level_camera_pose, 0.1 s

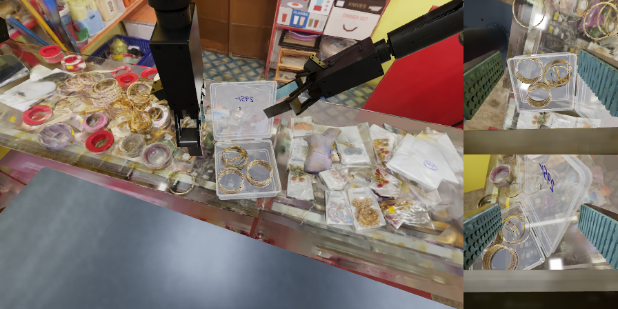R 93 353 365, -75 65 10, 33 24 91, 73. L -62 332 258, 1 100 -1, -1 1 100, 71. Base. Head 19 57. Camera 497, 1 84 54, 100 -1 0
R523588341425565510533524591073 L485583314501600499499501600071 B500500500 E500500

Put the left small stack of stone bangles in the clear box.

R523588339425565513531517593074
